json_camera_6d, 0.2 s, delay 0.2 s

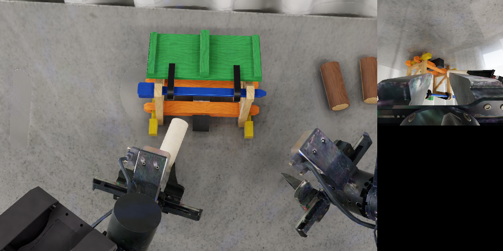R 160 67 733, -56 -19 80, -64 72 -27, 31. L -43 68 793, 26 -58 77, -95 -29 10, 29. Camera 834, 0 -35 -94
{"right": {"position": [0.160, 0.067, 0.733], "rotation": [0.525, 0.666, 0.530, -0.638, 0.720, -0.273], "gripper": 0.031}, "left": {"position": [-0.043, 0.068, 0.793], "rotation": [-0.161, 0.759, 0.631, -0.952, -0.288, 0.103], "gripper": 0.029}}

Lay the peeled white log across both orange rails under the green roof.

{"right": {"position": [0.160, 0.066, 0.733], "rotation": [0.524, 0.666, 0.531, -0.637, 0.720, -0.274], "gripper": 0.032}, "left": {"position": [-0.045, 0.064, 0.790], "rotation": [-0.152, 0.744, 0.651, -0.957, -0.274, 0.090], "gripper": 0.000}}
